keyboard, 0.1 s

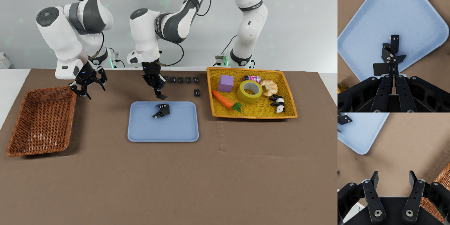R -279 696 595, 17 98 2, -80 16 -58, 63. L -31 760 657, 19 95 -26, -74 31 60, 5. Camera 868, 2 81 58, 100 -2 0

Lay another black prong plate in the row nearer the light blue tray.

L> d5 w1 i1 q4 j2 x5
